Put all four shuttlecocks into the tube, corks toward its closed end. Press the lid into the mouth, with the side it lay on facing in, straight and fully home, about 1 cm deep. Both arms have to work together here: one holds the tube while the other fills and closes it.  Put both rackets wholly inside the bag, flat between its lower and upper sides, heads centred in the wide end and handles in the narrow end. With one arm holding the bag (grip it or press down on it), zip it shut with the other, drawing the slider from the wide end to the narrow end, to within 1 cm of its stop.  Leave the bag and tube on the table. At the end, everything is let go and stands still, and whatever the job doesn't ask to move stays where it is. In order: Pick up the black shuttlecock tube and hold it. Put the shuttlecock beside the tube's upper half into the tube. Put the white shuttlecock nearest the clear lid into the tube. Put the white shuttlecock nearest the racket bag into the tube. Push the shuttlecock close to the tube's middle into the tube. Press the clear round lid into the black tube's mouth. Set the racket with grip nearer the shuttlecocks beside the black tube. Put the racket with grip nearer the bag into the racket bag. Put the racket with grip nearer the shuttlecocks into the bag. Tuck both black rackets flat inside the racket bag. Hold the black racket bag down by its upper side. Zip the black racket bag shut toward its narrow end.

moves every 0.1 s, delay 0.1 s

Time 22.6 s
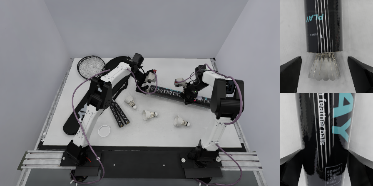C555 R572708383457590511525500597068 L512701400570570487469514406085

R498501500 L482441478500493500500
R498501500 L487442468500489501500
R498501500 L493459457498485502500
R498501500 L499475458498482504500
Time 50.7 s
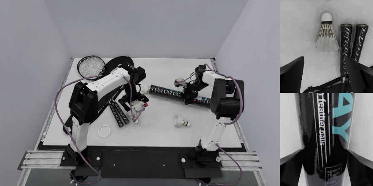C555 R572708383457590511525500597068 L488688356516593467414497449076

R498501501 L501503501
R498501501 L501503501
R497501500 L501503500
R498501501 L501503501
R498501501 L501503500
R497501501 L501503500
R497501501 L501503501
R498501501 L502507502499499501500
R498501501 L503510503498498503500
R497501501 L505517505496496506496
R497501501 L508521507495495508500
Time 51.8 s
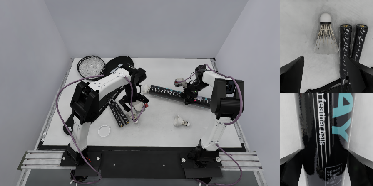C555 R572708383457590511525500597068 L488691356514592465414493449075

R497501501 L506522506495494510495
R498501501 L501522503495494511500
R498501501 L496518499496495510500
R497501501 L495514498497495509500
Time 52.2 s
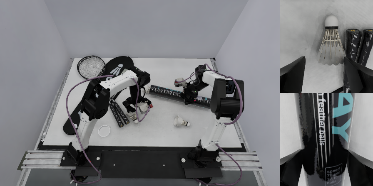C555 R572708383457590511525500597068 L490700357507591459417482446071

R498501501 L495510499498496507500
R497501501 L496509499498497506500
R497501501 L496509500499498505500
R498501501 L497508500499498504500
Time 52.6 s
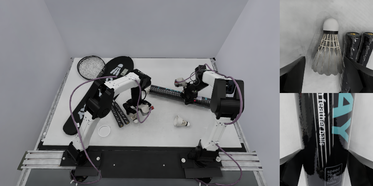C555 R572708383457590511525500597068 L488705356502590456420475445071

R497501501 L497506500500498503500
R497501501 L498504500500498503500
R497501501 L499503501
R498501501 L499502501
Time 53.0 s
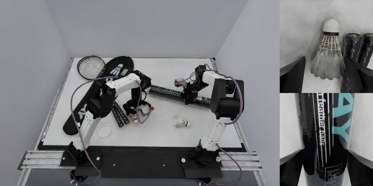C555 R572708383457590511526500597068 L488707356501589455422473444071

R497501501 L499501501
R497501501
R497501501 L499499501501499501470
R498501501 L500499501501500501470
